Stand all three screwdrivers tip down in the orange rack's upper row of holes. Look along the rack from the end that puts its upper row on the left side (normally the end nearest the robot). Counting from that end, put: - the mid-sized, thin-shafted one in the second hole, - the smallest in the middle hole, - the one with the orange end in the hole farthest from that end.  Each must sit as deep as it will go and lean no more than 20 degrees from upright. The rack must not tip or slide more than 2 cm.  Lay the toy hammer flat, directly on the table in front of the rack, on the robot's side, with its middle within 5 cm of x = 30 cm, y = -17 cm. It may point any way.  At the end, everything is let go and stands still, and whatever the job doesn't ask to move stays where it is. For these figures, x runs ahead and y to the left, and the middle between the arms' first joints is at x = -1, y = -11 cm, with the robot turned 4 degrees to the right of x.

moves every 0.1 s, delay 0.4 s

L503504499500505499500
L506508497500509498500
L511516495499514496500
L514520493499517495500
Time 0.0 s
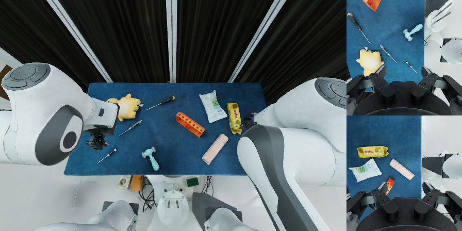C566 R564631283500600501493501400085e557547163 L439631290500600500494500400085e433547171

L517525492499517494491
L519529492499517494491
L512519496499510497494
L513519497499509498488
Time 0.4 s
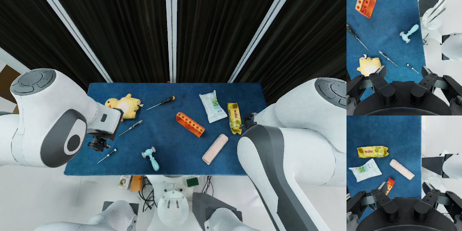C566 R564631283500600501493501400085e557547163 L442635288503600499478499403085e431547172

L515521495499513497488
L517525493498511496491
L515527494498510497488
L516525494498512497488
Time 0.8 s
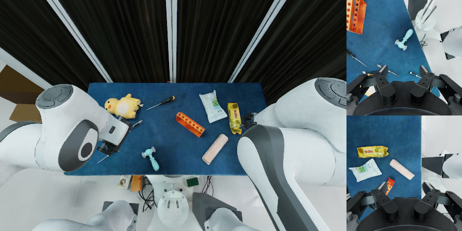C566 R564631283500600501493501400085e557547163 L448645285508600496458500409074e427546174

L518527493498512497492
L517529494498511497494
L516528494498512497494
L517528493498512497494
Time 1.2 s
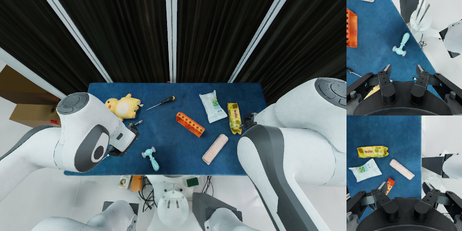C566 R564631283500600501493501400085e557547163 L455654282511599492443499418056e425544180

L515530494498512497500
L514529494498512497500
L513528495497511498500
L510524496498508498500
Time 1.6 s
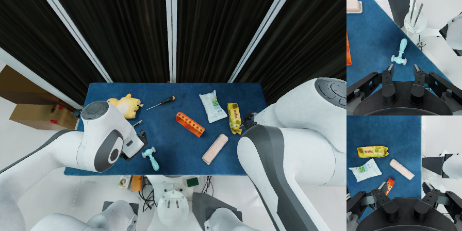C566 R564631283500600501493501400085e557547163 L462666279512598486429499429046e426541190

L506518498499505499500
L503514499500503499500
L504512498499503499500
L504511499
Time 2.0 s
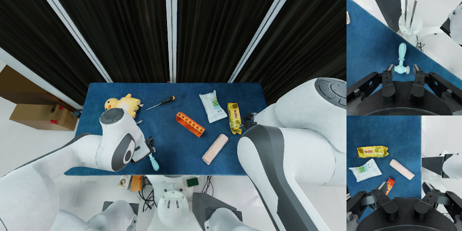C566 R564631283500600501493501400085e557547163 L467678276512597480418499442046e429539203

L502509500500502499500
L502508500500502500500
L503507499499502500500
L503508499
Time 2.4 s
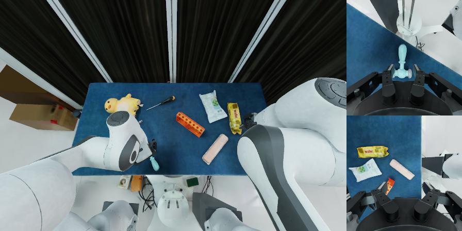C566 R564631283500600501493501400085e557547163 L469683275513597479415499447046e432539209

L503507501500502499500
L501504500
hold
hold
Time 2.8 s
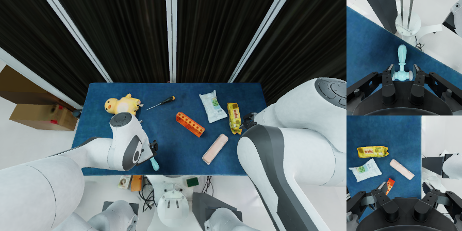C566 R564631283500600501493501400085e557547163 L469686274512597478414499449046e434539213

hold
L502511499500499500500
L505521497
L505526496500499501500
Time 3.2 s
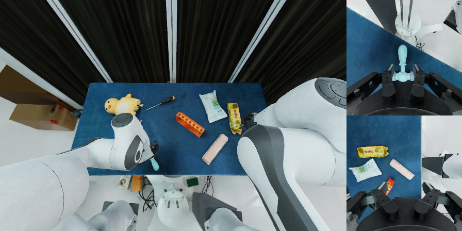C566 R564631283500600501493501400085e557547163 L470687274512597477413500450046e436539216

L505521497
L504513499
L502508499
L501508499500499500492
L502507499500499499492
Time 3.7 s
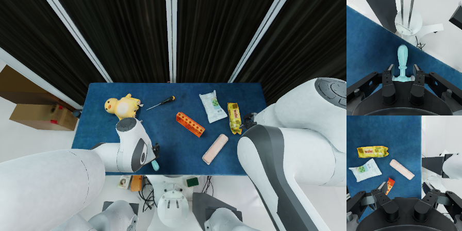C566 R564631283500600501493501400085e557547163 L471695273512597477414499449046e441541222

L502509499500500500495
L502509499
L503508500
L502507499
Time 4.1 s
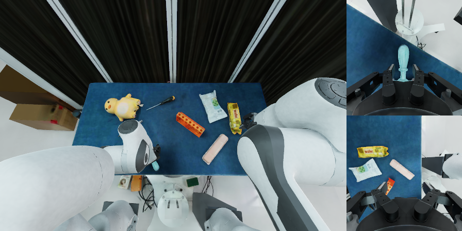C566 R564631283500600501493501400085e557547163 L472698272513597478414499448041e444542226

L501505499
L501503500
L501501500500500499462
L501502500500500499462
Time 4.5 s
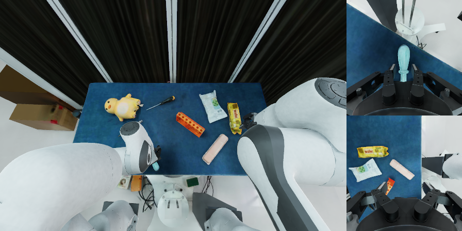C566 R564631283500600501493501400085e557547163 L472701272512597478414499448038e447543228

L500502500500500500465
L500501500500500501475
L500501500500500501476
L500501500500500500476
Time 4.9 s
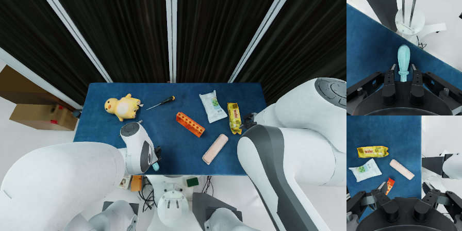C566 R564631283500600501493501400085e557547163 L472702271513597478414500448030e448543229

L500501500500500500476
hold
hold
hold
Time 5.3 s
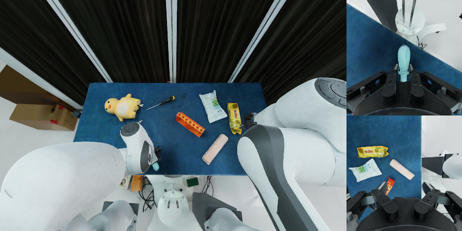C566 R564631283500600501493501400085e557547163 L473702271513597478414500448024e448543229

L504490501
L508479501
L520473503500507500490
L526477503500512500490
L521490502499509501490
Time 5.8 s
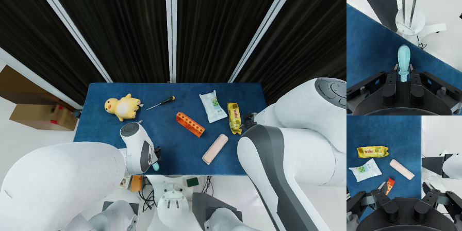C566 R564631283500600501493501400085e557547163 L473702271513597478414500448024e448543229

L524494503499509501490
L526496505499512500490
L528495505500510500490
L529499505499510500490
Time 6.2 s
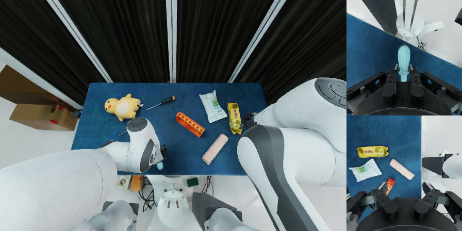C566 R564631283500600501493501400085e557547163 L481693273511597477409500458024e444541223

L527502505500512500490
L528502505499510500490
L528505505500510501490
L523508505500511501490
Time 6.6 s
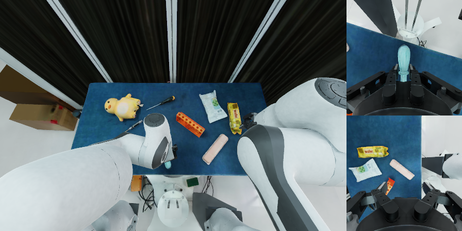C566 R564631283500600501493501400085e557547163 L491692274507597476404500472024e448542225

L523508505500510500490
L517511503499506500490
L508511503
L506511502500502500490
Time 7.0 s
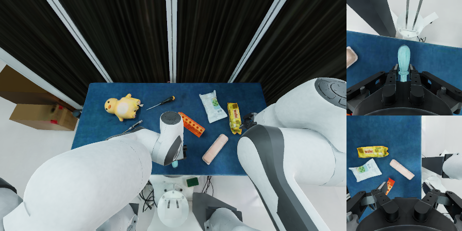C566 R564631283500600501493501400085e557547163 L501693276503597475401500486024e454544229

L507509502
L506507501
L505506501
L505506501500501500490
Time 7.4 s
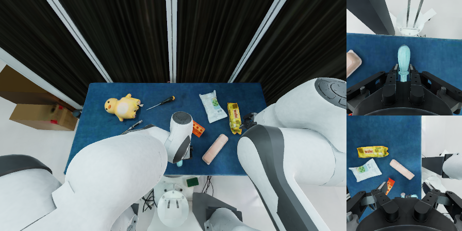C566 R564631283500600501493501400085e557547163 L508698277500597474400499496024e460548234

L505506501
L504504501
L502502501
L501502501
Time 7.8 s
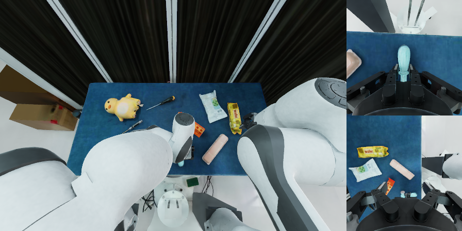C566 R564631283500600501493501400085e557547163 L511701278500597475400499497024e463550236

L501502500500500500523
L501502500500500500523
L501502500500500500523
L501501501500500500515
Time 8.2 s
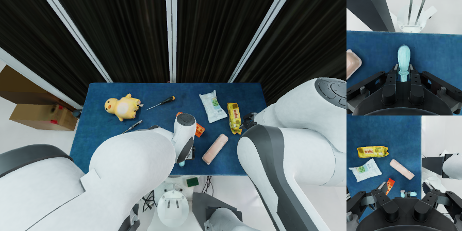C566 R564631283500600501493501400085e557547163 L512702278500597475400499498024e464551237

L501500501500500500506
hold
hold
hold
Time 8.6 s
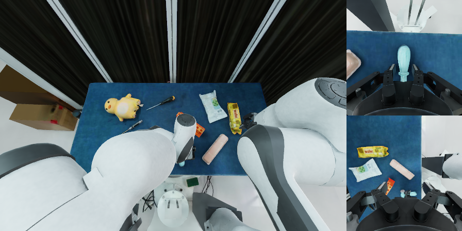C566 R564631283500600501493501400085e557547163 L512703278500597475400499498041e465551238

hold
L499487504
L499474508
L497457517499502500500
L496451523498505500500
L494454531497510501500
L494458534497514501500
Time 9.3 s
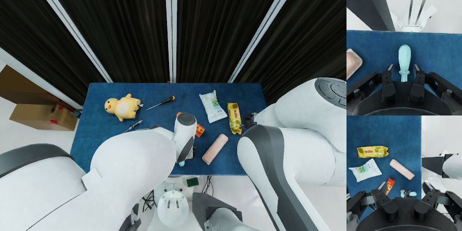C566 R564631283500600501493501400085e557547163 L512701279500597475400500498047e464550237

L494464539496517501500
L494468543496517501500
L494479542497515502504
L495487536497513502500
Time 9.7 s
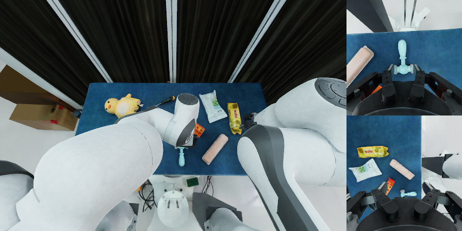C566 R564631283500600501493501400085e557547163 L511682289498596473400500509047e457546233

L495490531497512502500
L496493520498506501500
L496494523499506501500
L495497526498510501500
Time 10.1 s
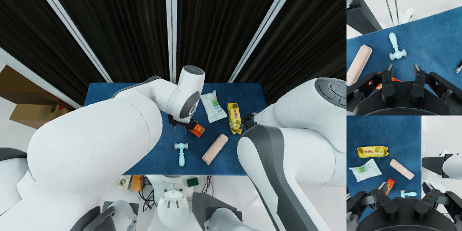C566 R564631283500600501493501400085e557547163 L508670306490595470405500532049e458549238

L495497538498512501500
L496498525498506501500
L496501522498506501506
L496502525498510502506
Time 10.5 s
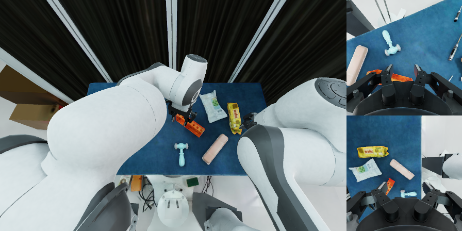C566 R564631283500600501493501400085e557547163 L507668316485594470410500543051e460553244

L495504538498511502500
L496503524499506501500
L496504521499507501500
L495505525499510501500
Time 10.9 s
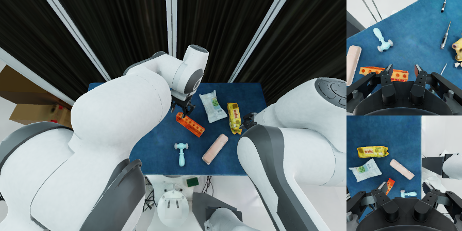C566 R564631283500600501493501400085e557547163 L505668327480593469416500554055e463558251

L495510536498511502500
L496509524498506501500
L497508520498507502500
L496509523499510502500
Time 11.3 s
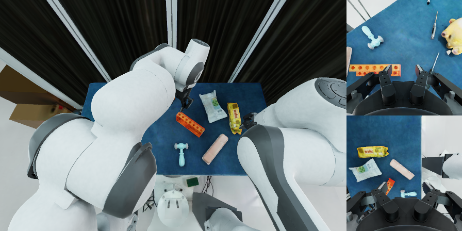C566 R564631283500600501493501400085e557547163 L503669338475592471424499565057e466566259

L494516533499512502500
L496513521499507501500e496526519
L496510519499507501500e495525517
L495511521499510502500
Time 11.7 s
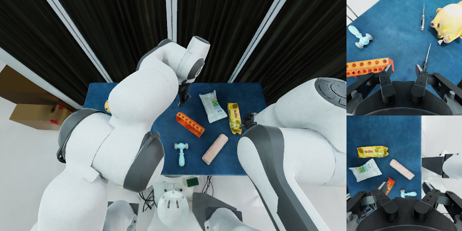C566 R564631283500600501493501400085e557547163 L502674348469591472432500574057e468576266

L494519525498511503500
L498516514499506502500
L498508509500504501500
L495505507500504501500e492508507
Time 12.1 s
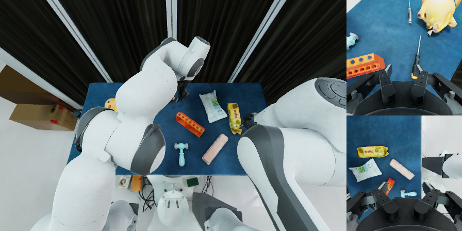C566 R564631283500600501493501400085e557547163 L500679358464590476443500582057e469586273

L494513508499504501500e491514509
L496514507499503500500
L497507506500503500500
L500502503501503501500
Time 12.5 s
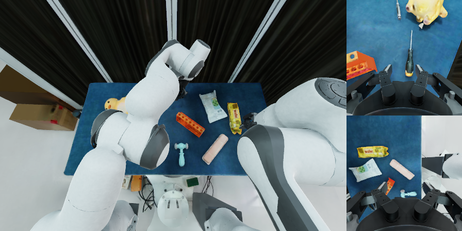C566 R564631283500600501493501400085e557547163 L499685363461589478450500587057e470596276

L499504503
L496507504500502501500e493509506
L497507505e492511506
L498505505500501500500
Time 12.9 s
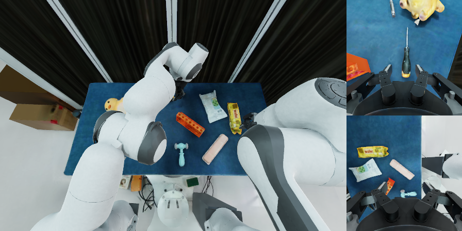C566 R564631283500600501493501400085e557547163 L497691366459589479455500589057e468601279

L499501502
hold
L499498500
L498499501
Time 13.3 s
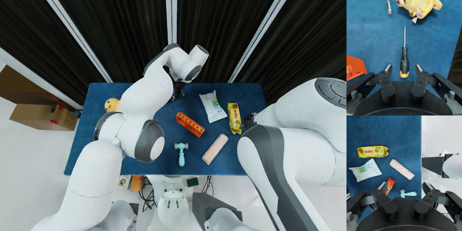C566 R564631283500600501493501400085e557547163 L496693367457588481458499591057e467604280

L498499500
hold
hold
hold
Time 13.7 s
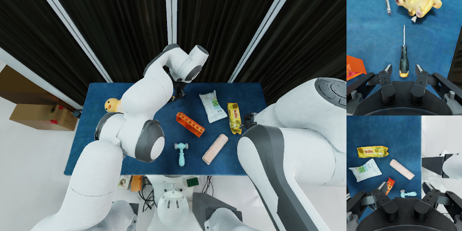C566 R564631283500600501493501400085e557547163 L496694367457588481458500591057e467605280

hold
hold
hold
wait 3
L499508500
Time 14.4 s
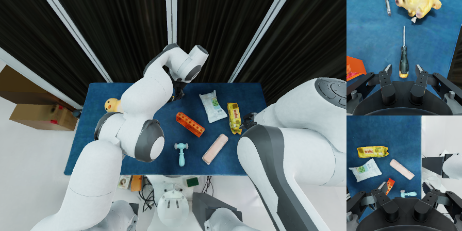C566 R564631283500600501493501400085e557547163 L496693367457588481458500591057e467605280

L499514500
L498518500
L499510501
L498505500500500500486
L498504499500500500486e491502504
L497508498500500500489e489503505
L496508499
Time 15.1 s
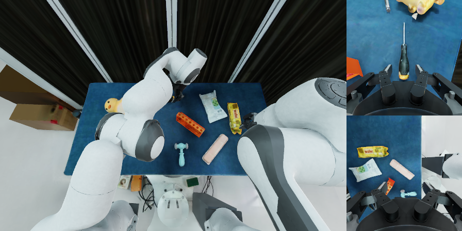C566 R564631283500600501493501400085e557547163 L495698367457588481458500591057e466606281

L496507499
L500506499
L500504499
L499502500
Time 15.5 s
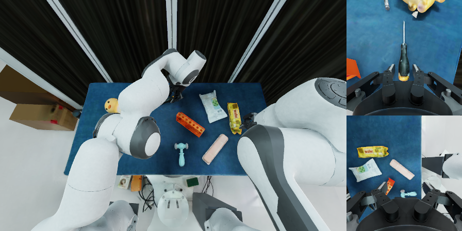C566 R564631283500600501493501400085e557547163 L494701367457588481458499591043e464607282

L499501501500500500460e493504503
L499502500500500500460e492505504
L499502500499500500461
L499501500499500500470
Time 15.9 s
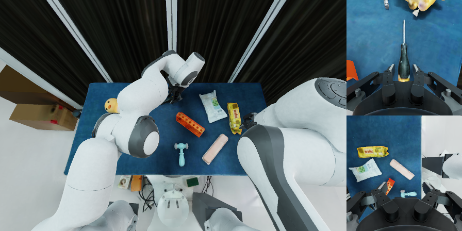C566 R564631283500600501493501400085e557547163 L494703366457588481458500591043e463607282

L500501500500500500472
L500501500500500500472
L500501500500500500472
hold
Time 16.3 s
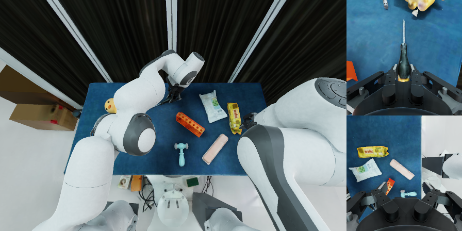C566 R564631283500600501493501400085e557547163 L493703366457588481459500591028e461608283

hold
L500488501500499499490
L501474502501498498490
L501455505503493494490
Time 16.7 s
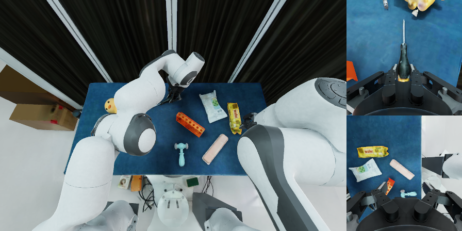C566 R564631283500600501493501400085e557547163 L494703366457588481459500591028e461607283

L500447506504489491490
L497453508505487488490
L496462507506487488490
L498468504507487489490
L499467502507487490490e468469491
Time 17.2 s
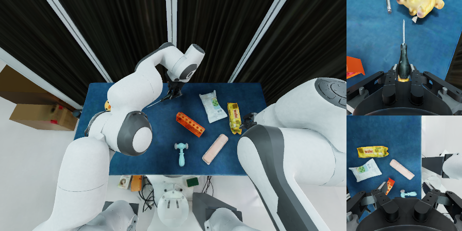C566 R564631283500600501493501400085e557547163 L494693368461590482455498589028e459603283

L500466501508487490490e469468488
L498469500509487490490
L497472497509487491490
L499472493509486491490
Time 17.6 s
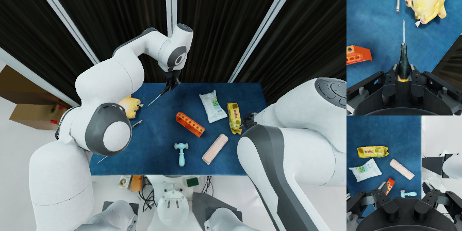C566 R564631283500600501493501400085e557547163 L493676372480597485438499579028e448588280

L500473493510486492490
L499475491511487493490
L500478488511487493490
L501479487511487493490
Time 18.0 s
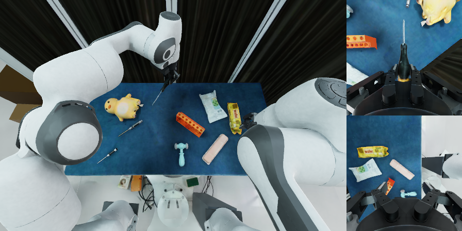C566 R564631283500600501493501400085e557547163 L493662373495600495424500565028e437575274

L500481486512487494490
L501482485512487495490
L502484482512487495490
L502484481512487496490
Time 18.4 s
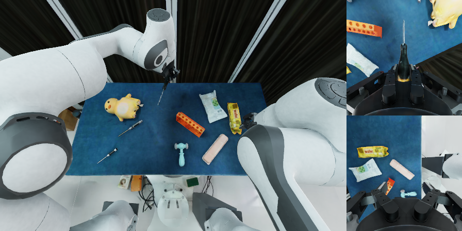C566 R564631283500600501493501400085e557547163 L493651370505599511412499548028e431562263

L502486480513486497490
L504488479513486497490
L505490479513487498490
L504492479513487499490
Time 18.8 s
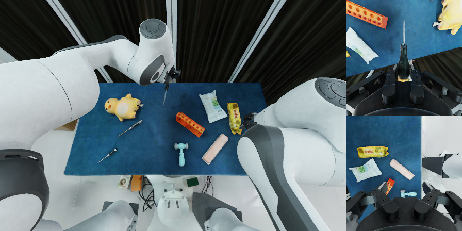C566 R564631283500600501493501400085e557547163 L494644365509595529405500530028e433550248

L505493479514486500490
L507493478514486500490
L508495478514487501490
L508496478514487502490
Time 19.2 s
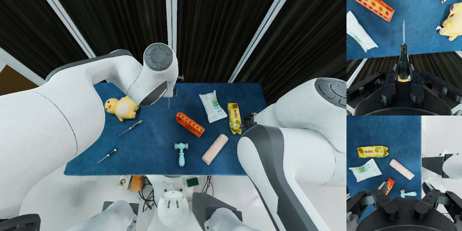C566 R564631283500600501493501400085e557547163 L496638355504587549400500508028e441543231

L508499478514486502490
L510499479513486502490
L510500481513486503490
L509501484511488504490
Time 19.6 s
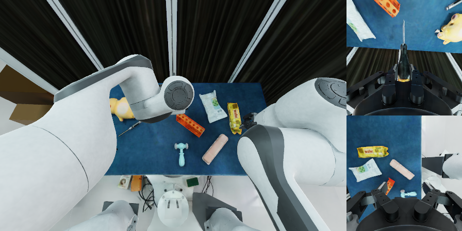C566 R564631283500600501493501400085e557547163 L499636346493576564401500489028e447541220

L508501488508492503490
L506504494505494502490
L504505498504495501490
L505506496504495501490
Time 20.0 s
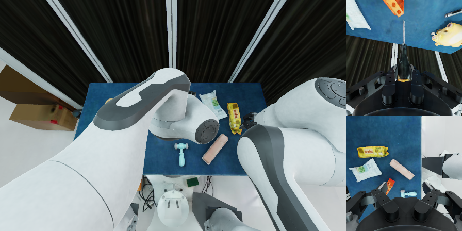C566 R564631283500600501493501400085e557547163 L503637337476563574405500470028e451541214

L505503496504496501490
L504502497503497502490
L505503497503497501490
L503503498503497501490
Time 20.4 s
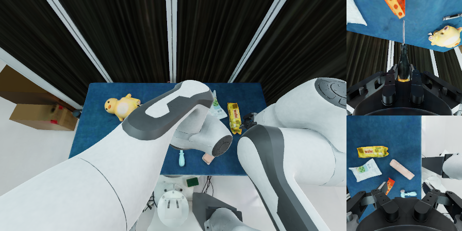C566 R564631283500600501493501400085e557547163 L505639334469557576407499462028e451541217

L503502498503498501490
L502500499
L501498501
L500498502
